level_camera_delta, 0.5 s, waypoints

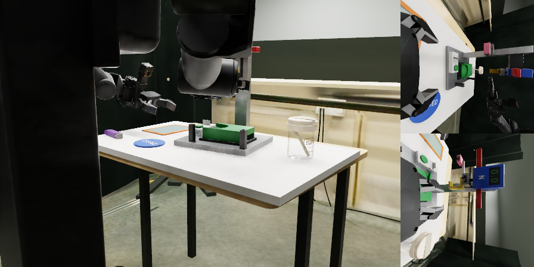R 111 77 1011, 52 17 84, 85 0 -52, 39. L -116 186 1261, 79 35 -50, -53 -1 -85, 106. Camera 276, 0 21 98, 100 0 0

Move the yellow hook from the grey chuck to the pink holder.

R467478526504501498499 L500500500500500500501
